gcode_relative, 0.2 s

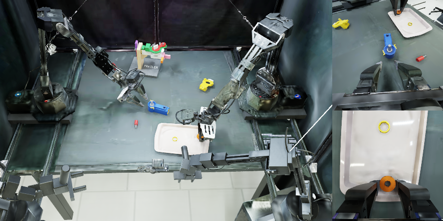R -177 -182 22, 1 25 -97, 100 -2 1, 28. L 19 68 36, -31 -72 -62, -90 43 -4, 37. Camera -883 -16 1017, 65 -2 -76, -2 -100 0

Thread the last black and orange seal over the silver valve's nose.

T1 G91 G1 X16.3 Y12.3 Z27.3 A3.3 B4.7 C-4.6 S0.0
T2 G91 G1 X2.4 Y-9.6 Z21.5 A-7.1 B-3.6 C1.6 S39.0
